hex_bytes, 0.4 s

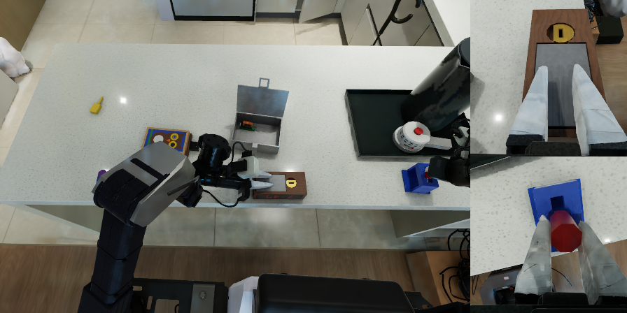R 498 607 249, 9 94 33, 96 1 -28, 19. L 81 635 235, 95 32 0, -1 3 -100, 17. Camera 691, 0 90 43, 100 0 0

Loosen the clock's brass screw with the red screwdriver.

8007FB7DB6D47EAB34FFD7E680D7FE7FE7DB7D3D56
